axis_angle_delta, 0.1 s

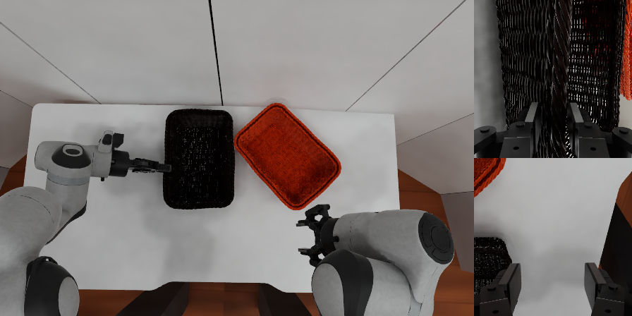R 356 -202 315, -7 38 -92, -100 -9 4, 47. L 528 179 80, -1 -88 -47, 1 -47 88, 21. Camera 403 -46 1101, 16 0 -99, 4 -100 0

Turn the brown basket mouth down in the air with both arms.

right position: 0.0 0.0 0.0; rotation: 0.06 0.08 0.99 0.1; gripper: 4.7
left position: -0.1 0.2 0.3; rotation: -0.41 -0.43 0.81 0.1; gripper: 0.0
